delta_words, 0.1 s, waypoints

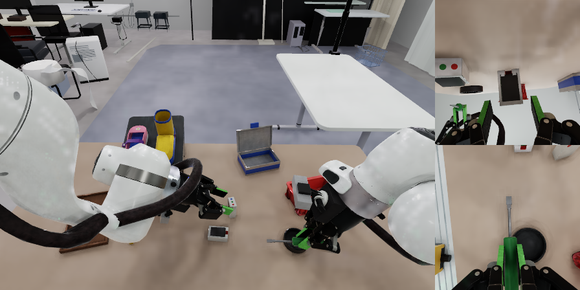R 216 534 318, -37 93 4, 9 0 100, 19. L 29 542 438, 80 58 17, -21 0 98, 58. Camera 599, 1 61 79, 100 -1 0

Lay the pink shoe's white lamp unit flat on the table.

R right 0 tipaway 0 close 19 L right 10 down 18 away 2 tipaway 0 close 40
